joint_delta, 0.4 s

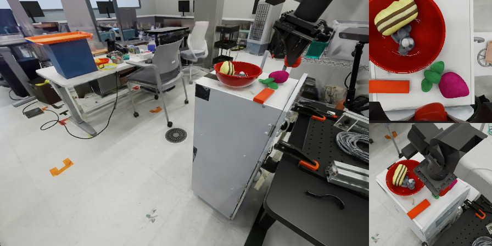R joints 1 122 130 -80 5 -1, 425 -8 97, 30 -7 -95, 1 -100 8, 45. Camera 361 544 226, 52 -58 -63, -75 -67 -1

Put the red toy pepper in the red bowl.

R500517501482499500455
